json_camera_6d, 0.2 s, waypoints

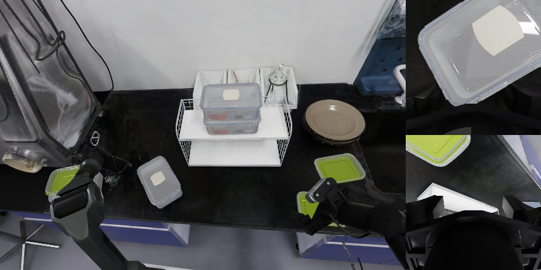R 304 203 622, -32 12 94, -77 54 -33, 86. L -251 169 893, 52 42 74, 3 86 -50, 82. Camera 813, -13 -60 -79
{"right": {"position": [0.304, 0.203, 0.622], "rotation": [0.551, 0.830, 0.081, -0.770, 0.544, -0.332], "gripper": 0.086}, "left": {"position": [-0.251, 0.169, 0.893], "rotation": [0.852, -0.281, -0.441, 0.026, 0.865, -0.501], "gripper": 0.082}}

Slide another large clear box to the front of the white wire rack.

{"right": {"position": [0.304, 0.204, 0.622], "rotation": [0.551, 0.830, 0.081, -0.770, 0.544, -0.333], "gripper": 0.086}, "left": {"position": [-0.201, 0.209, 0.876], "rotation": [0.808, -0.463, -0.364, 0.112, 0.727, -0.677], "gripper": 0.081}}
